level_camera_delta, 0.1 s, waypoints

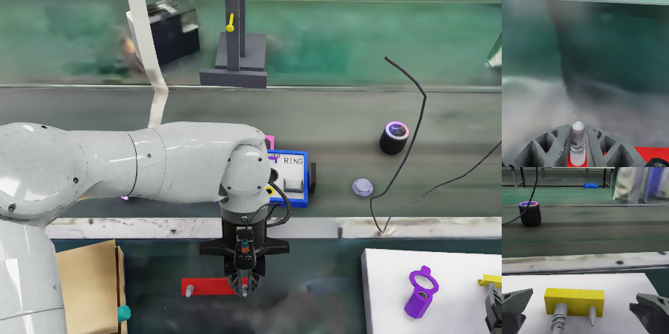R 475 757 269, 10 34 94, 99 0 -11, 79. L -1 775 285, 1 87 -49, -100 0 -2, 8. Camera 855, 1 81 58, 100 -1 0

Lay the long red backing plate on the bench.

R500500500499499500500 L499530499500501500492
